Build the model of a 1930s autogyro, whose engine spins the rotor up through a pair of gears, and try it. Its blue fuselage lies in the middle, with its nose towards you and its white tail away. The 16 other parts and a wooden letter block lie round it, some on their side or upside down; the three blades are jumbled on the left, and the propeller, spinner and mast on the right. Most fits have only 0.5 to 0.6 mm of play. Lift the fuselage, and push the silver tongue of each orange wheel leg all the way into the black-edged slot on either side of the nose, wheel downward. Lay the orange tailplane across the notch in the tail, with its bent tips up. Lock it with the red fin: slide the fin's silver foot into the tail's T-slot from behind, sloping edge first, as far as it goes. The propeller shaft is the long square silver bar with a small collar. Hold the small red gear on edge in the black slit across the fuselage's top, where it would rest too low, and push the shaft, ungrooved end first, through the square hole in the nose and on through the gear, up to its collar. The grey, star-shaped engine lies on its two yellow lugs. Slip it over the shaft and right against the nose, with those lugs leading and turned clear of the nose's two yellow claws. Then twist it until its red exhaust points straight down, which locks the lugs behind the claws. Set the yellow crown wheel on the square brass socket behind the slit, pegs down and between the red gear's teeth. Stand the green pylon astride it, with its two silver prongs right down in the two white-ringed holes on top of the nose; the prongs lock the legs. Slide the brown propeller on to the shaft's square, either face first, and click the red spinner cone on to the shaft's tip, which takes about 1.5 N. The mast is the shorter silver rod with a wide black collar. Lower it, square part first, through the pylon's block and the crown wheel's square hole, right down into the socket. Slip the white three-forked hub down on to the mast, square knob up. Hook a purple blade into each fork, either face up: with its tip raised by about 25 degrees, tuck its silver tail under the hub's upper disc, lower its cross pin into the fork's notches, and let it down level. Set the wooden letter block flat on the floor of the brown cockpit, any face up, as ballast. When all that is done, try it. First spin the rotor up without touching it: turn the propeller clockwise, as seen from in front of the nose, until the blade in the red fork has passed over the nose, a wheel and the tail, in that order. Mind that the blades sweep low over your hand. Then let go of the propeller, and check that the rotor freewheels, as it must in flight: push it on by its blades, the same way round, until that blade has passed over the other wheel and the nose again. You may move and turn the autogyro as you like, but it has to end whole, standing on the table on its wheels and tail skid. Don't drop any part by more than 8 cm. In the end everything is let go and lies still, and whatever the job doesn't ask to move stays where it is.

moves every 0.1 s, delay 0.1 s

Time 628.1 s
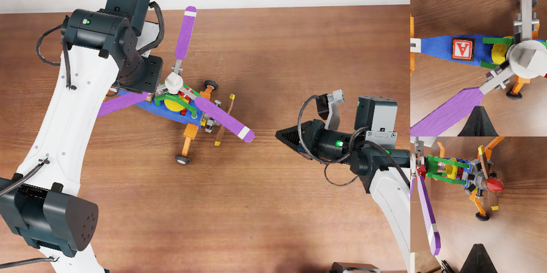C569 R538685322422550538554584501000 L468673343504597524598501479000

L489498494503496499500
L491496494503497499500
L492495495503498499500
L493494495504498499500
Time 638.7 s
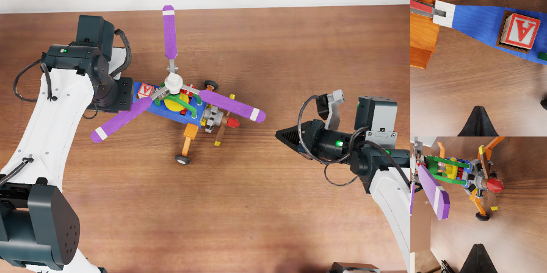C569 R538685322422550538554584501000 L452690339500598522600502494000

L522486470504508499500
L524489473503508499500
L524490475503509499500
L522490481504508499500
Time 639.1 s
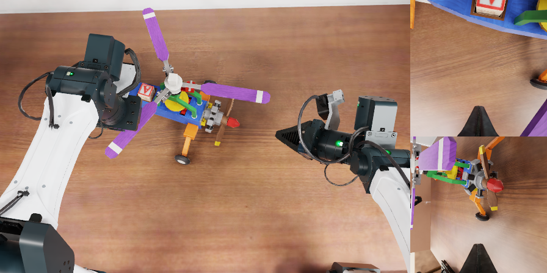C569 R538685322422550538554584501000 L459688329502597523599502485000

L519490485504507499500
L517490488503506499500
L517491488503506499500
L517491489503506499500
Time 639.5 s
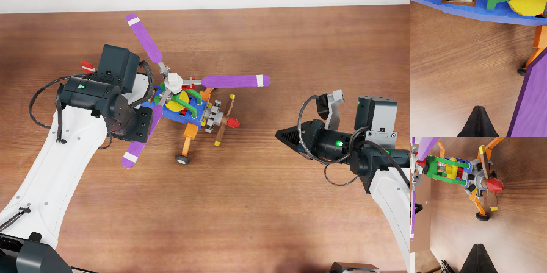C569 R538685322422550538554584501000 L464688325504597523598501479000

L517490489503506499500
L515480491503505499500
L512471492503504499500
L508459496504503499500
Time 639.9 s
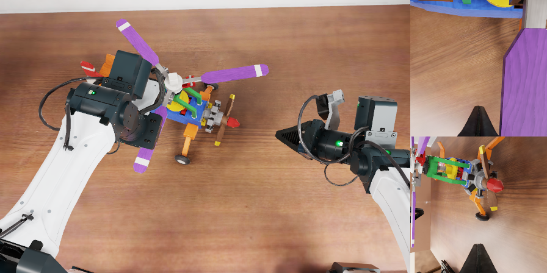C569 R538685322422550538554584501000 L468688320504598520596502473000

L507448503506502498500
L506458504507501498500
L506473504506501498500
L505485501504501499500
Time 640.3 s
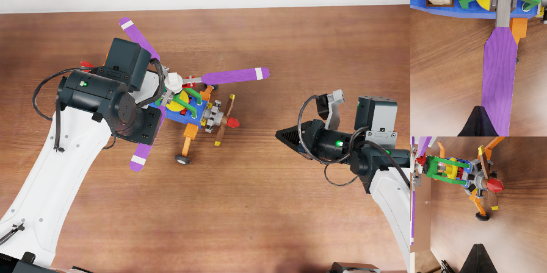C569 R538685322422550538554584501000 L469678321505597522596501472000

L505486500503501499500
L505486500503501499500
L505486501503501499500
L504489501503500499500
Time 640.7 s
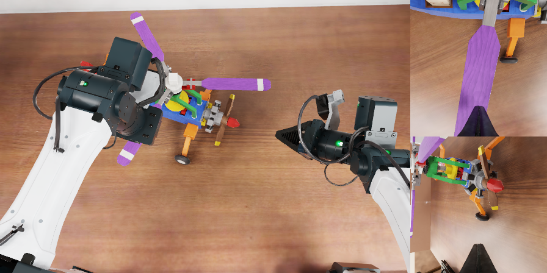C569 R538685322422550538554584501000 L470676321506597523596501471000

L502493500
L501496499
L500496500
L500497500
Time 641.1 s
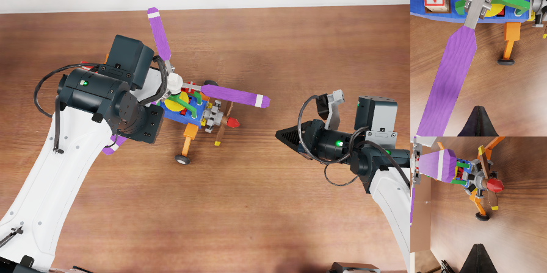C569 R538685322422550538554584501000 L470675321506597524596501471000

L499497500
L499498499
hold
hold
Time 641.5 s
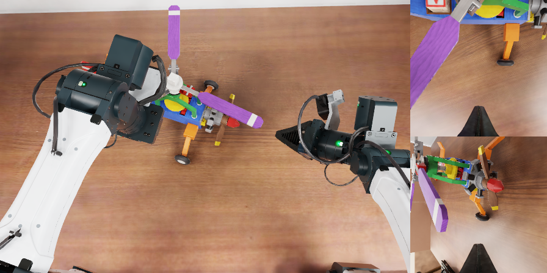C569 R538685322422550538554584501000 L470674321506597525596501471000

hold
hold
hold
hold
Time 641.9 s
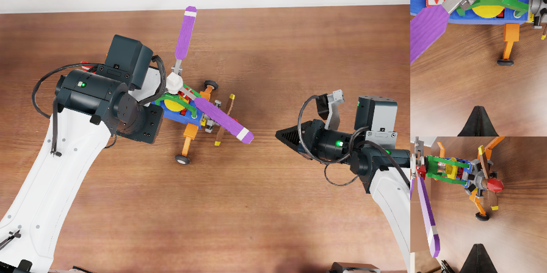C569 R538685322422550538554584501000 L470674321506597525596501471000

hold
hold
hold
L494491515503498499500
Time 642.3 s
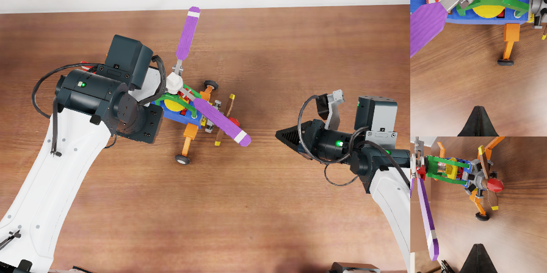C569 R538685322422550538554584501000 L470674321506597525596501472000

L489482529505495499500
L485483541507493498500
L483496544505493499500
L486506536502495500500
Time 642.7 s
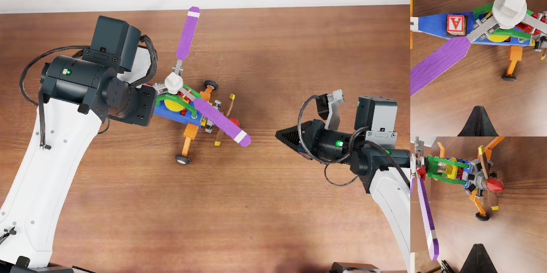C569 R538685322422550538554584501000 L467667331506594534598501478000

L488511534503496500500
L489514532503496500500
L489515530503497500500
L490516526501497500500
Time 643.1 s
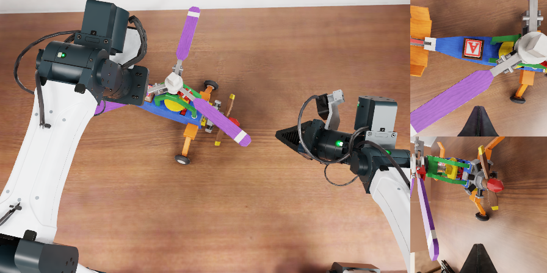C569 R538685322422550538554584501000 L464669341506592539599501484000

L492513518
L493513515500499500500
L495513515
L495515514500499500500
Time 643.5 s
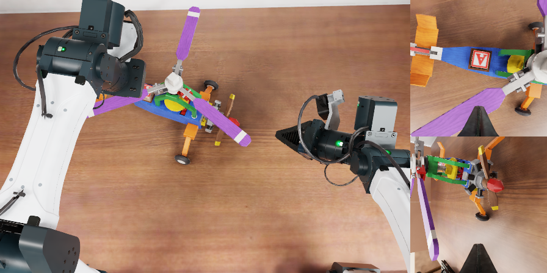C569 R538685322422550538554584501000 L462670344505591541599501486000

L495518513
L494519511499499500500
L494520511
L494521509
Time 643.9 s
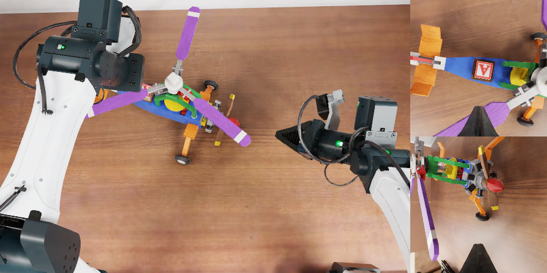C569 R538685322422550538554584501000 L461670349505589545599501487000

L495523505496499501500
L496522504496500501500
L496521502495500501500
L496521501495500501500
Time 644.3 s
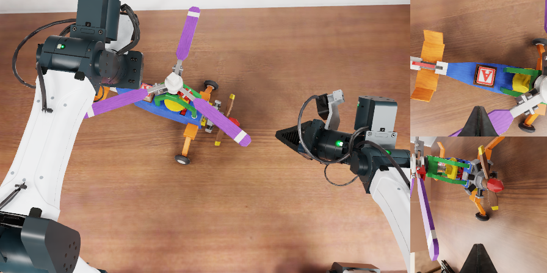C569 R538685322422550538554584501000 L461670350505589546599501488000

L496521501495500501500
L496520501495500501500
L497517501496500500500
L498510501
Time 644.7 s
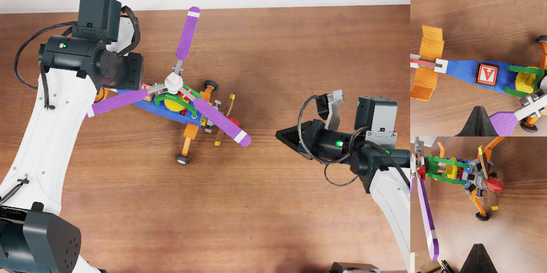C569 R538685322422550538554584501000 L460674350504590543599501489000

L500504500
hold
hold
hold
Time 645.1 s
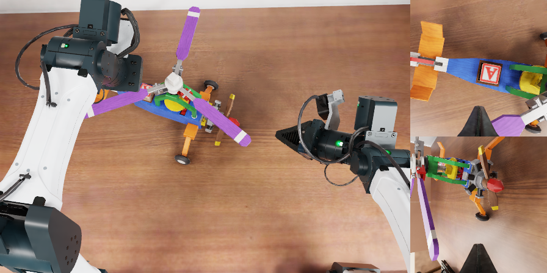C569 R538685322422550538554584501000 L460676350504591542599501489000

hold
L501508500
L501517500
L500524497
L500523495
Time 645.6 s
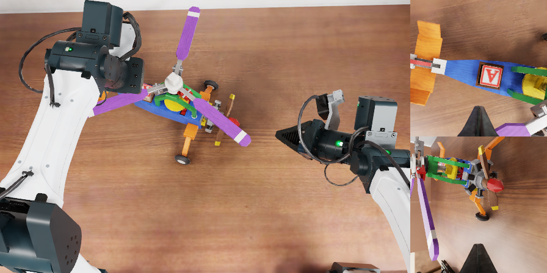C569 R538685322422550538554584501000 L460682350504591542599501488000

L501514487
L502504480501501500500
L506494472502503499500
L510486471504504499500
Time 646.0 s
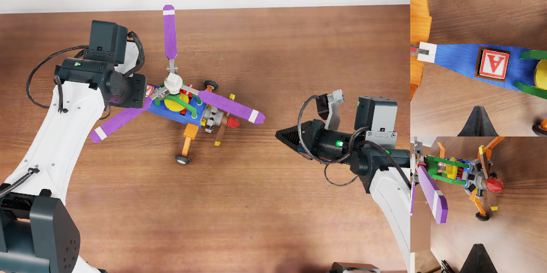C569 R538685322422550538554584501000 L459689346503592538599501488000

L516484470505506499500
L521487470504508499500
L521489475503507499500
L518490481503507499500
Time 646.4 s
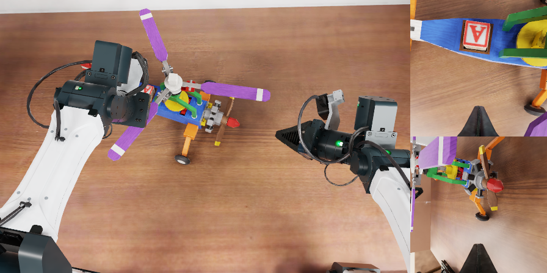C569 R538685322422550538554584501000 L464688335506592540598501482000

L517491485503506499500
L516491487503506499500
L517490489503506499500
L516489489503506499500
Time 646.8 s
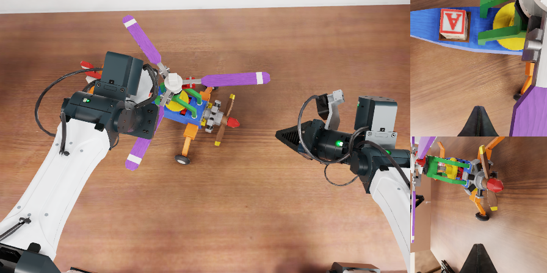C569 R538685322422550538554584501000 L468688331508592539597501476000

L514479491503504499500
L511470492502503499500
L507459496503502499500
L506448504506501498500
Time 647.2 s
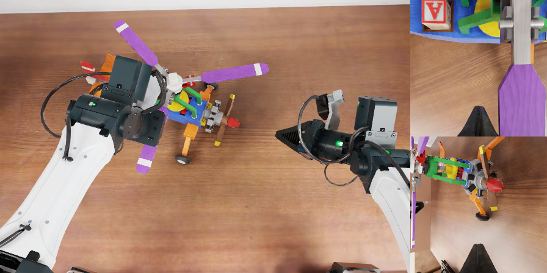C569 R538685322422550538554584501000 L470685327509593536596502472000

L506458505507501497500
L506471504506501498500
L505482501504501498500
L505483501504501498500
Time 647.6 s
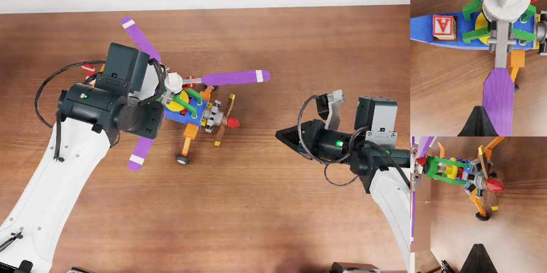C569 R538685322422550538554584501000 L471679329509592538596502472000

L505483501504501498500
L505483501504501498500
L504485500504500499500
L502489500
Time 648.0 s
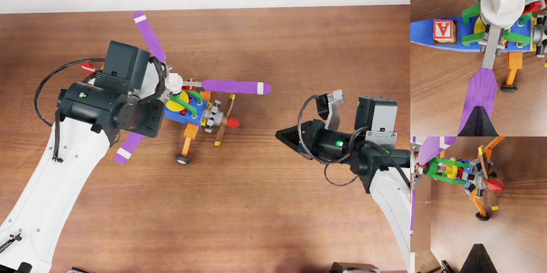C569 R538685322422550538554584501000 L471676329510591539596501472000

L501494499
L499497500
hold
hold
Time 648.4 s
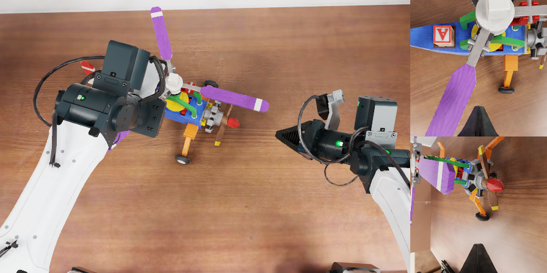C569 R538685322422550538554584501000 L472674329511590541596501471000

hold
hold
hold
hold
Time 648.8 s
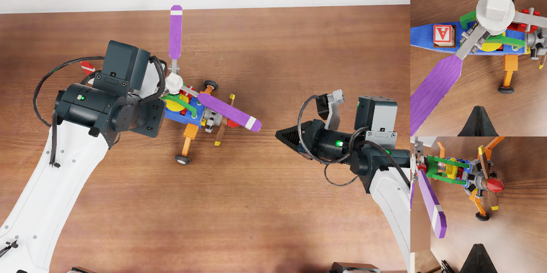C569 R538685322422550538554584501000 L472674329511590541596501472000

hold
hold
hold
hold
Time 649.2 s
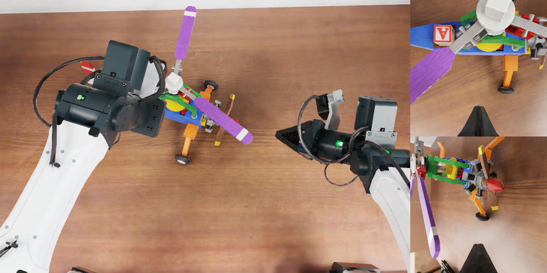C569 R538685322422550538554584501000 L472674329511590541596501472000

hold
hold
hold
L492490510500497500500
L484480519500494500500
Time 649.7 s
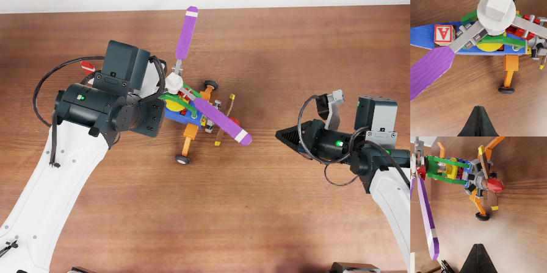C569 R538685322422550538554584501000 L472673328511591541596501472000

L480487528500493499500
L478506528498492500500
L481518522496494500500
L486517519496495500500
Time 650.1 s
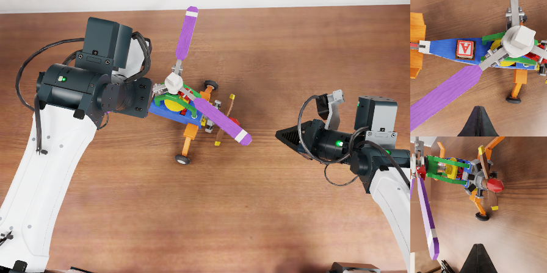C569 R538685322422550538554584501000 L466668336507590543598501480000

L490514517498497500500
L492514515
L493516512498498500500
L493518510498498500500
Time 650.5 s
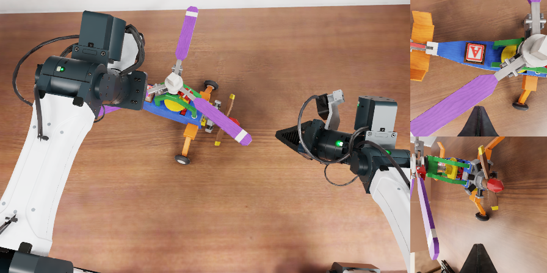C569 R538685322422550538554584501000 L463669340506590544599501484000

L494519510497498500500
L493521508496498500500
L493524507496498500500
L494521506496499500500
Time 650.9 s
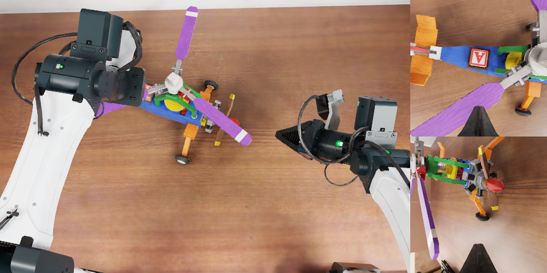C569 R538685322422550538554584501000 L462670342506589545599501485000

L495521502495499500500
L496522500494499500500
L496522500494499500500
L496522500494500500500
L496522500494500500500
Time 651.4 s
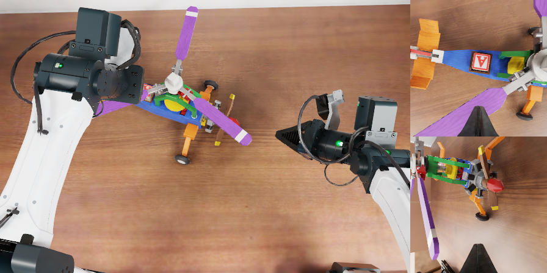C569 R538685322422550538554584501000 L461671343505589546599501486000

L498518500495500501500
L500510500
L501503500
hold
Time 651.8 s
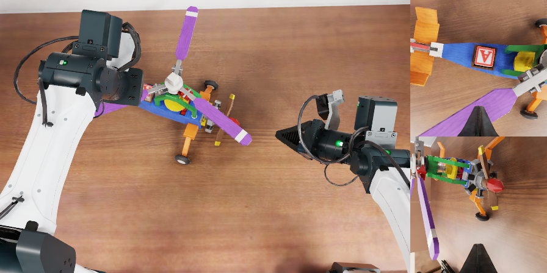C569 R538685322422550538554584501000 L460675343504591542599501487000

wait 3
L499491510501500500500
L497481520501499500500
L497494523
L497509521503498499500
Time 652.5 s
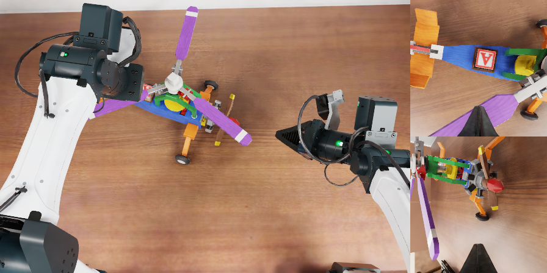C569 R538685322422550538554584501000 L460675346504591540599501487000

L498521511
L499529502
L499528494
L500524489
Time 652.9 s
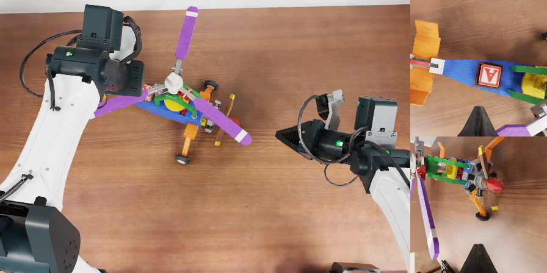C569 R538685322422550538554584501000 L460682350504590543599501488000

L502513479499501500500
L505500471501502500500
L510487468503504499500
L516482469505506499500
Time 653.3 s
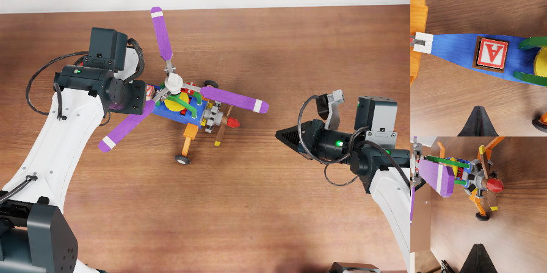C569 R538685322422550538554584501000 L460690343504592538599501487000

L520485473504507499500
L520490476503507499500
L518492481503506500500
L516492485503506499500
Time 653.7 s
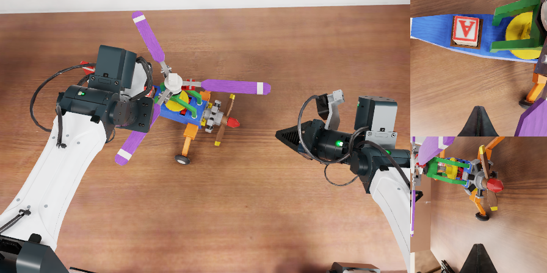C569 R538685322422550538554584501000 L466688333507592539598501479000

L516490488503505499500
L516490489503505499500
L514481490503505500500
L510471492502504500500
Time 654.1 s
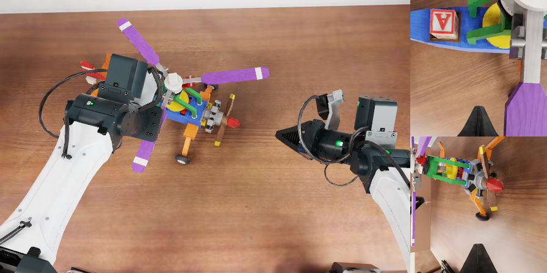C569 R538685322422550538554584501000 L470688330510591539596501473000

L506460495503502499500
L506447504506501498500
L505456505507501498500
L505470504506501498500
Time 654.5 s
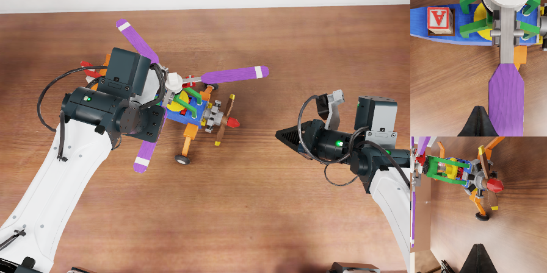C569 R538685322422550538554584501000 L471680328510592537596501472000

L504482501504501499500
L504484500504501499500
L504483501504501499500
L504483501504500499500
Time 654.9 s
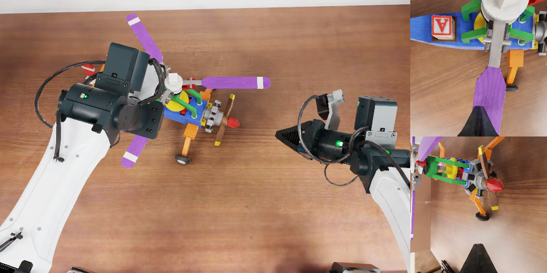C569 R538685322422550538554584501000 L471678328510592538596501472000

L503485501504500499500
L501490500503500499500
L499494500
L499497500
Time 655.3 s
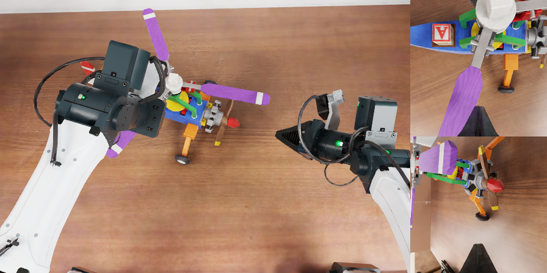C569 R538685322422550538554584501000 L472675329511591541596501471000

hold
hold
hold
hold
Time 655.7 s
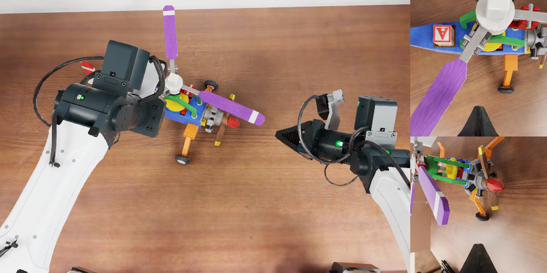C569 R538685322422550538554584501000 L472674329511590541596501471000

hold
hold
hold
hold
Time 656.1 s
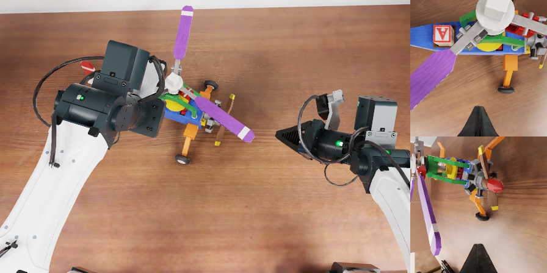C569 R538685322422550538554584501000 L472674329512590541596501471000

hold
hold
hold
hold
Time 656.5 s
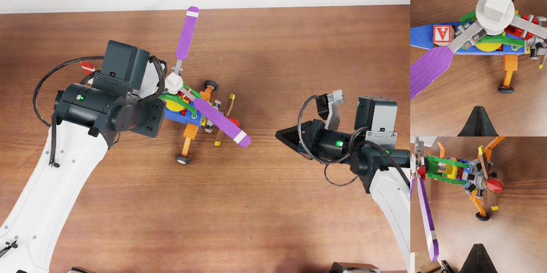C569 R538685322422550538554584501000 L472674329512590541596501471000

L491490511500497500500
L483480522500493500500
L479487531501492500500
L480505529498492500500
L483517523496494501500
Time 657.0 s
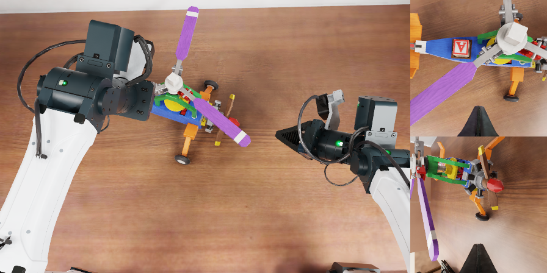C569 R538685322422550538554584501000 L467667334509589545598501478000

L488516520497495501500
L491515516498496500500
L493514515499497500500
L494515513
